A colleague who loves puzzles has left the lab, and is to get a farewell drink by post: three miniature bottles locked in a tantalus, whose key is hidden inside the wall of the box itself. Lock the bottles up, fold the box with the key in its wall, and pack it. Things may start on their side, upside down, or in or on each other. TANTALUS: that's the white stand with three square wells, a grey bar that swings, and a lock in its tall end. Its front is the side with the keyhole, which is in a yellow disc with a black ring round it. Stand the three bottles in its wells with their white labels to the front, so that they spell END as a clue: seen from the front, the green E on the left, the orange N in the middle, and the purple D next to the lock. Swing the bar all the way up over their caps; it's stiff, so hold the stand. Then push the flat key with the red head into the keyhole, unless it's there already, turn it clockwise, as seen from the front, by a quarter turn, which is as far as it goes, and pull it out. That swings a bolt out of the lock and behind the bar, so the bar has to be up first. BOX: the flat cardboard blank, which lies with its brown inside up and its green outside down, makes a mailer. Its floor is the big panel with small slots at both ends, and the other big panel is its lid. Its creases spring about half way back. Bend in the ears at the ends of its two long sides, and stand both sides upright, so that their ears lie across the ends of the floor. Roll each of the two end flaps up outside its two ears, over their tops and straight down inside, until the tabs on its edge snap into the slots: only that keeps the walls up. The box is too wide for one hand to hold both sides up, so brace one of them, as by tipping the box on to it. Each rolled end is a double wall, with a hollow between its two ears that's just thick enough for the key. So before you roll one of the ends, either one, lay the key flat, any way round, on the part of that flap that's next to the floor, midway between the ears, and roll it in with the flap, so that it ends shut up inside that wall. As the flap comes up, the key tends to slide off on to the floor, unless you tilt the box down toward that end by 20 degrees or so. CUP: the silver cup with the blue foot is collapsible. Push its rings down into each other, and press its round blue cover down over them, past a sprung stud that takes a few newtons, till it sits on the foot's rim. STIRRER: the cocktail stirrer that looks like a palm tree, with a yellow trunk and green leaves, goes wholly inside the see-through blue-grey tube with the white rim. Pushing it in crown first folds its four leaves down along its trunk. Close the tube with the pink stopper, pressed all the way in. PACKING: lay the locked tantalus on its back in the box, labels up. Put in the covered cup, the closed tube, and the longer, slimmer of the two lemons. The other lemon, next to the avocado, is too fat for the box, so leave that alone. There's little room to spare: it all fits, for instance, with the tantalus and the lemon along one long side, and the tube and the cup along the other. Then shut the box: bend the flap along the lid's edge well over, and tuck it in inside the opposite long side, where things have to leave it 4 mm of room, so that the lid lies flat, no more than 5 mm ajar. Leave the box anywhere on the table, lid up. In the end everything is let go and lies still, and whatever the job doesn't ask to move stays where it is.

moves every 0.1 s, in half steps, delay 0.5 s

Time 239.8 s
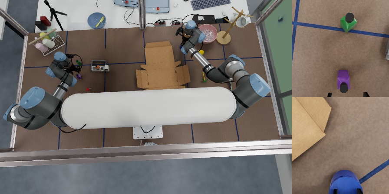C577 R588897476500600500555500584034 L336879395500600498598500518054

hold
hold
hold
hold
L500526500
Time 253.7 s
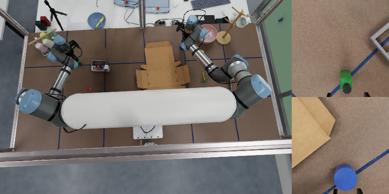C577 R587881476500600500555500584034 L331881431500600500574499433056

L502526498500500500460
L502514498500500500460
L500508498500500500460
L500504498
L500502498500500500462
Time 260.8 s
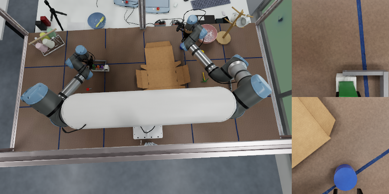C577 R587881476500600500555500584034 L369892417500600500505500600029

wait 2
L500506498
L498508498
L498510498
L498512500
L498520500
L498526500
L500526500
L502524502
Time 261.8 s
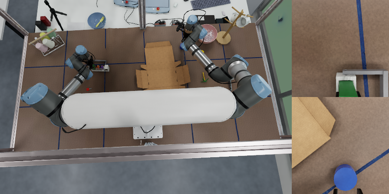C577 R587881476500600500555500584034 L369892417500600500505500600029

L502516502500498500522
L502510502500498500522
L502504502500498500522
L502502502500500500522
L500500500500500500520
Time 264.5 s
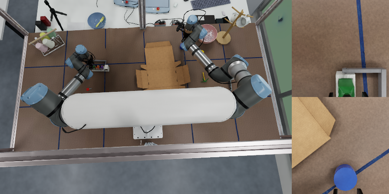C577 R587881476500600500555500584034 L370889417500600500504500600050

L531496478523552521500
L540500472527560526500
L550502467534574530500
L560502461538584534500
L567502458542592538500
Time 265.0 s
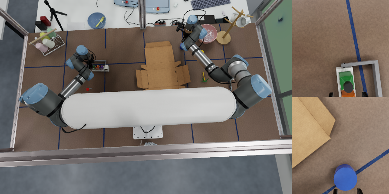C577 R587881476500600500555500584034 L372882415496600506516495599050

L571502454544596541500
L575502452546598541500
L577500452546598541500
L577500450546600541500
L577500450546600541500
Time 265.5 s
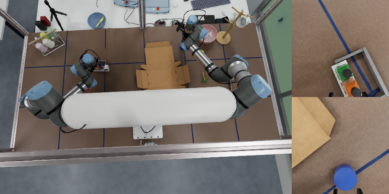C577 R587881476500600500555500584034 L378882411487596524549486586050

L573500452544594541500
L569500454542590538500
L556500461534572530500
L542502468527556524500
L525502477517536517500
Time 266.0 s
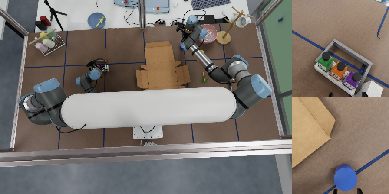C577 R587881476500600500555500584034 L389883405487584552587485546050

L515502487509522511500
L506504492506512506500
L502504494502506504500
L498504496
L498504496
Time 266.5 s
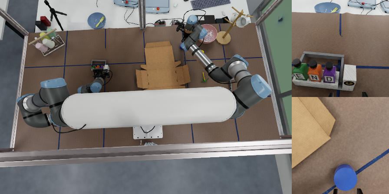C577 R587881476500600500555500584034 L399882399500571571600496503050

L496504498
L498504498
hold
hold
hold
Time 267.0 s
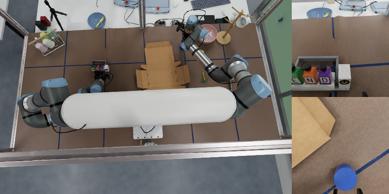C577 R587881476500600500555500584034 L401882398503568573600500496050

hold
hold
L501518522500500498495
L502538542500498498495
L504558566502498498492
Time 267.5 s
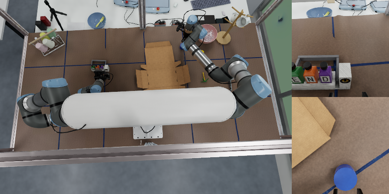C577 R587881476500600500555500584034 L400883398503568573600500495050

L505570582502498498492
L505566578502500500495
L504558570
L503540550
L504524532
L503512518500500500460
L503504510500500500460
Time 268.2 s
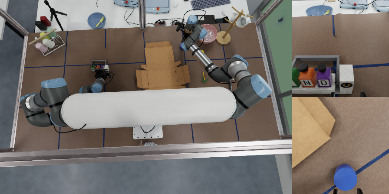C577 R587881476500600500555500584034 L400889404503568573600500496044

L502502506500500498460
L502500504
L502498502500500498468
L502498502500500500470
L502498500500500500470
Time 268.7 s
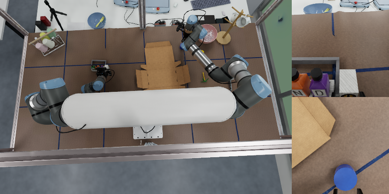C577 R587881476500600500555500584034 L401895411503568573600500496042

L502498500500500500470
hold
hold
hold
hold
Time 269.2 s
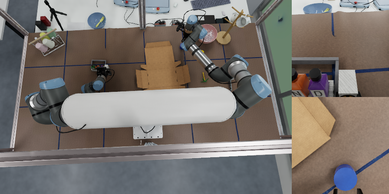C577 R587881476500600500555500584034 L401895412503568573600500496030

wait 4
R496482496 L498476500
R491462489 L498450500
R479450477 L498420500
R474446466 L496400500
R453452441503492510495 L500388500
R434462422507486520495 L502384498
R408474392510478533491 L514396495500506500490
R386486367512474541491 L527410492500512500490
R370492350513470547491 L545432487500526500490
R361494338515468549491 L561448482500540502490
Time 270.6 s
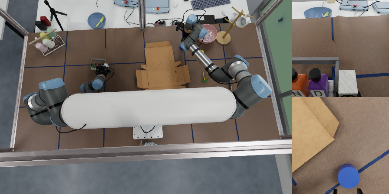C577 R585876474499600500554500584034 L401887412503568573600499496030

R358496331515466549490 L592466475500556502490
R356496327515466551491 L616478469500570500490
R354496327515466551490 L636488462500580500490
R354496327515466551490 L649494459500586500490
R354496325515466551490 L655496457500590500490
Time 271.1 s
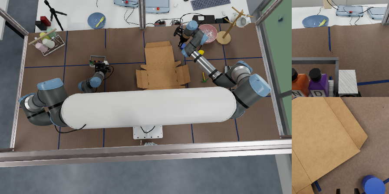C577 R571872459483598505545503589025 L404872411507568573600499491030

R354496327515466551490 L657498455502592500490
R360498332515466551490 L657498455502592500490
R365502338515466551491 L657498455502592500490
R382514357514472543493 L657496453502592500490
R399524378510478535494 L657496453500592500490
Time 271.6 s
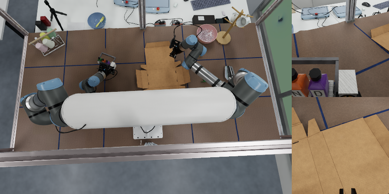C577 R549872434457590507527505596013 L422869406532568566590499457030

R425544408507486522500 L657496453500592498490
R446560431503492512500 L657496453500592498490
R465564452502496506500 L653496455500590498490
R476564467 L649496455502590498490
R483548479 L626496461502576500490
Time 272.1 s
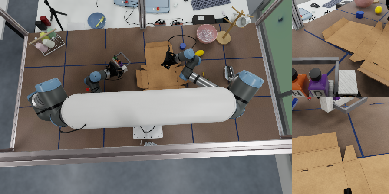C577 R529872410435576505509502600001 L446869399558569544561500420030

R489532487 L604496468502562500490
R492518492 L569496478500542500490
R494510496 L541498488500526500490
R496504498 L522498495500514500490
R496502498 L510500499500506500490
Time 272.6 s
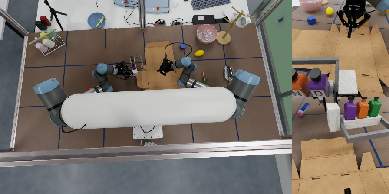C577 R521880400429571503505500600000 L469869392572568513518499402030

L504500500
hold
hold
hold
hold
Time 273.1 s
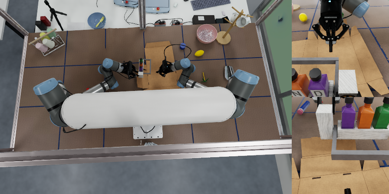C577 R520883399429571503504500600000 L480869389573568497496500400030

R478504503
R456510503
R436514504
R426518506
R434506504
R446492503
R466468502
R480450501
R488430501
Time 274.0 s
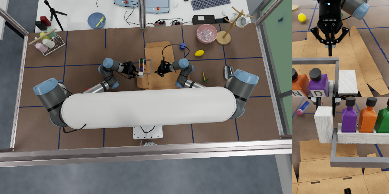C577 R515884399429570503504500600000 L480869389573568496495500400030

R492418504
R488412503
R484410503
R474414504
R464416504
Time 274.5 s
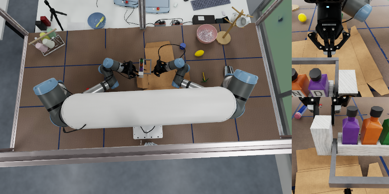C577 R508882399429571503504500600000 L480869389573568497496500400030

R450422505
R440428505
R432438506
R426446506
R434460506
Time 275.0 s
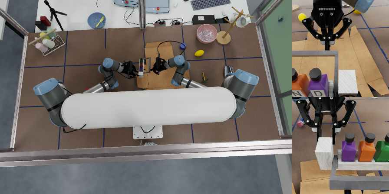C577 R505870399429571503504500600000 L480868389573568497496500400030

R442470505
R454482501
R464490502
R470494500
R474496500
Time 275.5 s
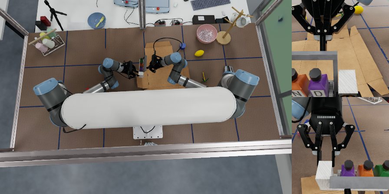C577 R496860400429571503504500600000 L480868389573568497496500400030

R480498501
R488500501
R492500502
R494500500
hold
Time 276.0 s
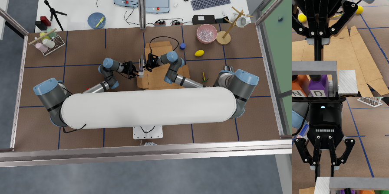C577 R489856400429570503504500600000 L480869389573568497495500400030

hold
hold
hold
R524494497
R548488497
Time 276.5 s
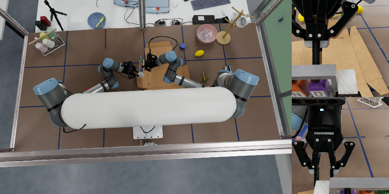C577 R488856401429570503505500600000 L480869389573568497496500400030

R580490499500498498500
R606494506500498494500
R631514514501496482500
R651534519500492472500
R671554526500490460500 L470504500505506514490
R685570529501488454500 L440508501510510531490
R695578531501486450500 L388516499517516557490
R698582534501486448500 L344522501524520577490
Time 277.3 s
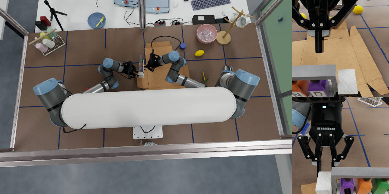C577 R495855400430571503504500600000 L480869389573568497495500400030

R698584534501484446500 L312526499529524594490
R694586533501484446500 L290528498530528602490
R675588528501486452500 L278528495532530608490
R655588525500488460500 L270526495532532612490
R621592519500492472500 L268526493532532612490
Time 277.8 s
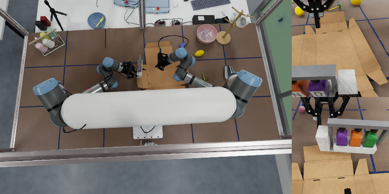C577 R520863404445584500499499600000 L474870389565576497492503400030

R593596515499496482500 L268524493531532614490
R567588512501498490500 L270522495531532614490
R548580509 L272520497531532614490
R530558504 L284518497532532612490
R520538501 L296518498534532612490
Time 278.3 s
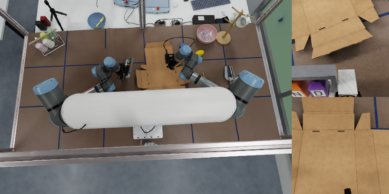C577 R546876408468595497491500600000 L445875390519598506475511404030

R512522501 L326524500527526590490
R508512500 L352530499522520569490
R506508500 L388550499513512545490
R504506500 L414564499508508527490
R504504500 L442580499503504514490
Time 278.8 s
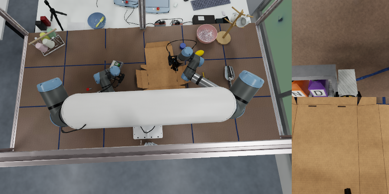C577 R556888410474596497489500599000 L411879389464590524455506411030

L462590500502502508490
L476578499
L484564499
L490546499
L492534500
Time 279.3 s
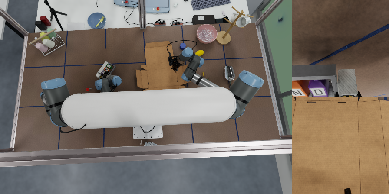C577 R557890410474596497489500599000 L391885389439570537446498416030

L494522500
L496514500
L498508500500500500514
L498504500500500500514
L498502500500500500514
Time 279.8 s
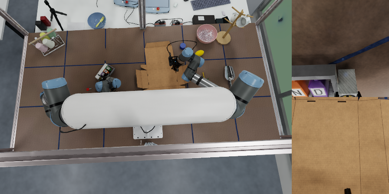C577 R558891410474596497489500599000 L387895389438569538445497417030

L498502500500500500514
L498500500500500500514
hold
hold
hold
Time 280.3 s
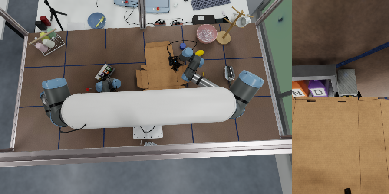C577 R558891410474597497489500599000 L387897389438569538445497417030

hold
hold
hold
hold
hold
hold
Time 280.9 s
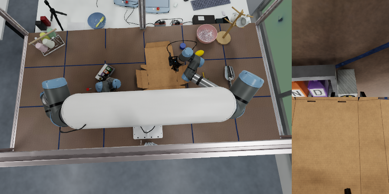C577 R557891410474597497489500599000 L387897389438568538445497417044

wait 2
L519480487
L537460476
L550438465
L560422459
L540422462
L522426467
L492440471496500494500
L470452472495500490500
L450470471480500467500
L438480470465500446500
L424490464452500425500
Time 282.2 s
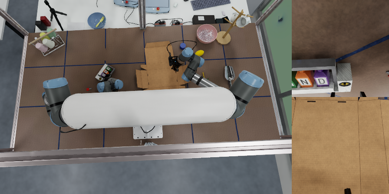C577 R557890410474596497489500599000 L393889384438568538445497416044

L416494459445500411500
L408494455442502400500
L405492450440502396500
L407492452456482399500
L408490455469460406500
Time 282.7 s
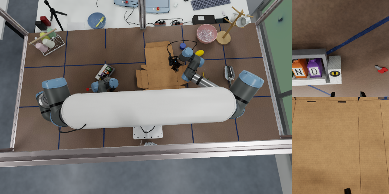C577 R557890410474596497489500599000 L388882380446578532445497416044

L410490457479438413500
L410490459485422419500
L412494461486412423500
L414496461486408425500
L422498463486412431500
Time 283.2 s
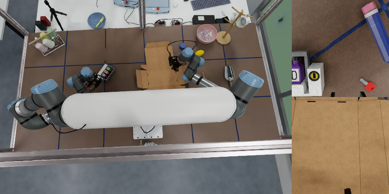C577 R557890410474596497489500599000 L374883374491599505447500415044

L430502466486416435500
L434508468487430445500
L436514470491440453500
L441532475494460468500
L447548479495474478500
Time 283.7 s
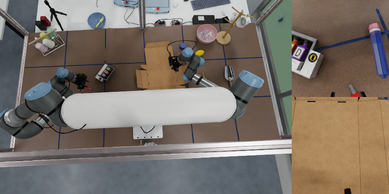C577 R557890410474596497489500599000 L362882369533594503486508401044

L459556482497486488500
L467560486498494494500
L479546491
L488532493
L494518496
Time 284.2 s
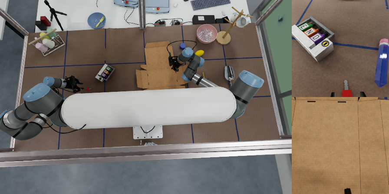C577 R557890410474596497489500599000 L353884365554583514523502403044

L498510498
L500506500
L500504500
hold
hold
